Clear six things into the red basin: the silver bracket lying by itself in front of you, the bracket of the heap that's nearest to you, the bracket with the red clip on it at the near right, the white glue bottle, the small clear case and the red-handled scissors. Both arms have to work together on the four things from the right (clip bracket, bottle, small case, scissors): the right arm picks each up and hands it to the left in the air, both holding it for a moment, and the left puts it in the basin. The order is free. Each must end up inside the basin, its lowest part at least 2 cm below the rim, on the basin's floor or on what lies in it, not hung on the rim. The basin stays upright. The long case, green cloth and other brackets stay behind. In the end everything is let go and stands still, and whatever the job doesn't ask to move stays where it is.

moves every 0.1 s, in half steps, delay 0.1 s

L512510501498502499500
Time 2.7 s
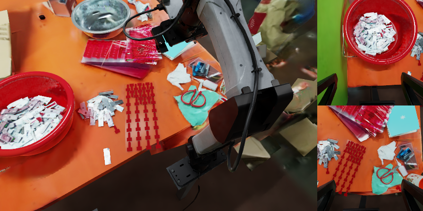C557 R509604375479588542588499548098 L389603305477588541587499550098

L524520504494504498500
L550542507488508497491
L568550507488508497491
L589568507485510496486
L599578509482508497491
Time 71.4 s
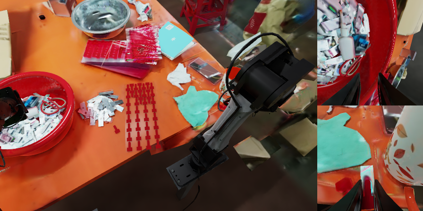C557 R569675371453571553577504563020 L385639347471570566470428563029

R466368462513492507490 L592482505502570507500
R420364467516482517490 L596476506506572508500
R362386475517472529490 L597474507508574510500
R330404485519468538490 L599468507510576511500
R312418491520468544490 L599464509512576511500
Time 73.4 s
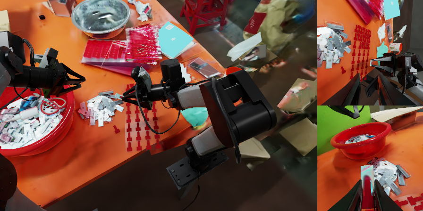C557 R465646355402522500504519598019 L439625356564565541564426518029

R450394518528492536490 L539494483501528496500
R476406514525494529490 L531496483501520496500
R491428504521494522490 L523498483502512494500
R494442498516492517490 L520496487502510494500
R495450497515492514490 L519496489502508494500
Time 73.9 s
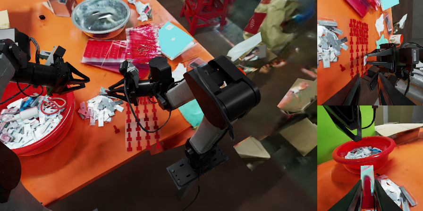C557 R457639358401511499500513599019 L442625355567566534566426511029

R497454497513492512490 L519496489501508496500
R497460495512492509490 L517496490501506496500
R500470494511492507490 L513498491501506496500
R502480492507494506490 L506500493
R502488494 L501500496
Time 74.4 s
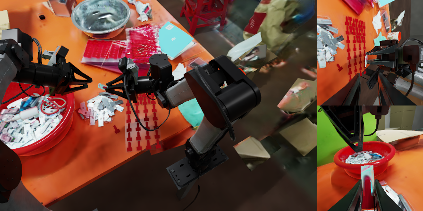C557 R456634358400507497498509600019 L444624354570564532565425508029

R501496498
hold
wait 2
L505506503498500501500
L513514505
L526528513
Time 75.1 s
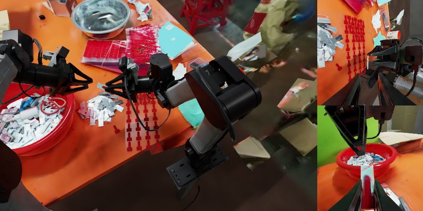C557 R456633357400505495495507600019 L445624354571563531565424507029

L534540519495500503500
L531538523
L524532527501496504500
L508528525501494504500
L496520522498492506500
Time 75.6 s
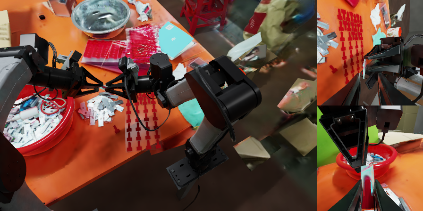C557 R456633357400505495495507600019 L452629354572563528564424506029

L493510519500492506500
L492510516498494506500
L494510515498494506500
L495510513498496506500
L495510513499496504500
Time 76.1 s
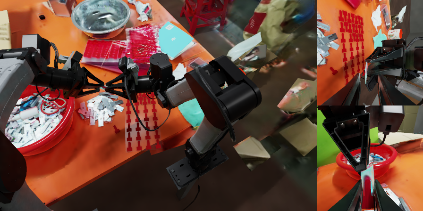C557 R456633357400505495495507600019 L452630355572563529565424507029

L496508509
L498504508
L498500506
hold
L499496502
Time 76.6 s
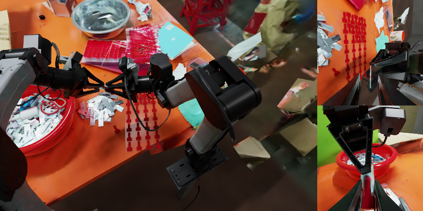C557 R456633357400505495495507600019 L452632357570565530566425509029

L500496500
hold
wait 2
L500498500502500501471
L501498498500500500471
L501498498500500500489
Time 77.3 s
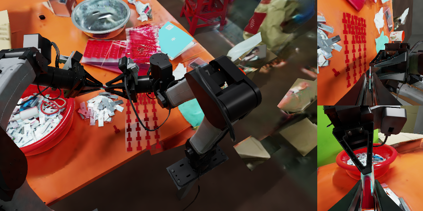C557 R456633357400505495495507600019 L452631357570565530566425509006

hold
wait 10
R500500500501502498520
R500500500501500498520
R500500500500502500517
L502496499
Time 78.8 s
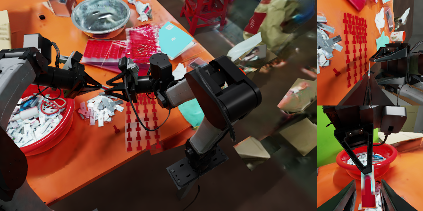C557 R456633357400505495495508600038 L451632357569566530566426509001

L504496499
L504496499
R516496500 L504496499
R529496499 L504494499
R563494504499502496509 L495488495
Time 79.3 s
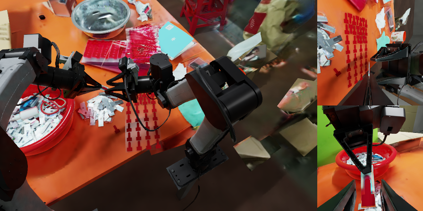C557 R457633357400505497497507600038 L451632357569566530567426510002

R589492508496504491509 L487480493
R617492520486514476530 L460464488503494497499
R630498525473522462526 L438450486505488495499
R622502525465524458533 L406448486504468491499
R621510521458526454520 L395446489505454489499
